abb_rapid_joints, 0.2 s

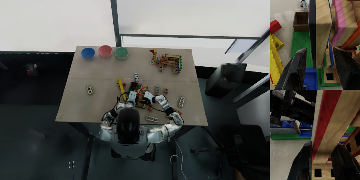R joints -45 -59 39 -1 47 20 50, 300 -65 97, 18 84 -51, 97 -23 -4, 25. L joints -45 15 -34 -20 -78 53 77, 331 -12 106, 83 -20 -52, -23 -97 0, 37. Camera -180 -18 1139, 48 0 -88, 4 -100 2
T_ROB_R: MoveAbsJ [-45.2,-58.8,39.2,-0.6,46.6,20.5,50.4], vmax, fine, tool0;
T_ROB_R: g_MoveTo 24.9;
T_ROB_L: MoveAbsJ [-45.3,15.5,-34.0,-19.5,-78.4,53.2,76.7], vmax, fine, tool0;
T_ROB_L: g_MoveTo 36.7;

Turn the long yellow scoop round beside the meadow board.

T_ROB_R: MoveAbsJ [-44.9,-59.0,39.2,-1.7,46.9,21.0,49.6], vmax, fine, tool0;
T_ROB_R: g_MoveTo 0.0;
T_ROB_L: MoveAbsJ [-41.3,17.3,-32.0,-31.1,-80.7,54.3,87.4], vmax, fine, tool0;
T_ROB_L: g_MoveTo 37.4;
